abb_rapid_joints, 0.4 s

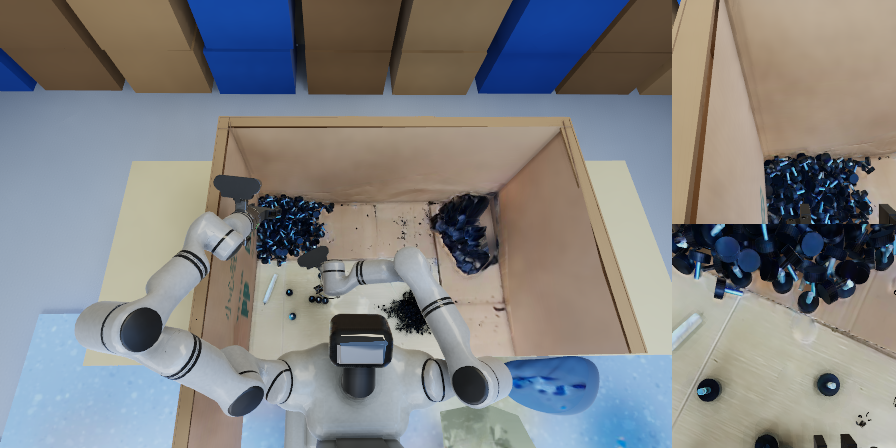R joints 95 114 -160 -64 -100 -58 243, 279 68 57, 11 8 -99, 46 -89 -2, 16. L joints -131 -26 37 -109 56 -29 -35, 431 235 378, 56 -7 -82, -12 -99 0, 62. Camera 40 57 1237, 37 -2 -93, -1 -100 2
T_ROB_R: MoveAbsJ [94.5,113.8,-159.9,-64.2,-99.6,-58.1,243.3], vmax, fine, tool0;
T_ROB_R: g_MoveTo 16.4;
T_ROB_L: MoveAbsJ [-131.0,-26.3,37.2,-108.7,56.2,-29.4,-35.3], vmax, fine, tool0;
T_ROB_L: g_MoveTo 62.0;

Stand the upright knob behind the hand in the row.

T_ROB_R: MoveAbsJ [89.6,113.1,-160.1,-64.8,-106.8,-55.0,234.0], vmax, fine, tool0;
T_ROB_R: g_MoveTo 16.8;
